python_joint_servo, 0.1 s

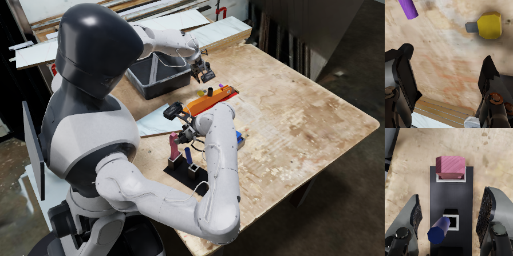R joints 21 -33 0 -117 19 -51 63, 281 -71 217, -24 59 -77, 92 38 0, 58. L joints 142 94 -69 -63 9 -27 29, 628 307 116, 42 -3 -91, -89 19 -42, 60. Camera -51 -719 1037, 35 59 -73, 86 -51 0
right.servo_j([0.365, -0.578, -0.006, -2.035, 0.329, -0.888, 1.103])
right.gripper.move(0.058)
left.servo_j([2.477, 1.645, -1.206, -1.096, 0.149, -0.477, 0.499])
left.gripper.move(0.060)

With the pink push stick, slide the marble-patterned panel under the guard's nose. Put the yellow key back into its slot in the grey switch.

right.servo_j([0.309, -0.575, 0.060, -2.039, 0.342, -0.875, 1.140])
left.servo_j([2.479, 1.700, -1.140, -1.153, 0.463, -0.253, 0.652])
